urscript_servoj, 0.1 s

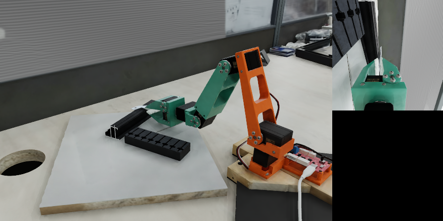R joints 36 15 42 -57 9, 208 -139 63, 80 -59 -10, 9 -4 99, 1. Camera 53 400 298, 22 -88 -42, -97 -23 -1
servoj([0.6328, 0.2645, 0.7293, -0.9986, 0.1488])
rq_move(252)

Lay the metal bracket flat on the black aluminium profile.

servoj([0.6277, 0.2818, 0.7277, -1.0145, 0.1484])
rq_move(217)
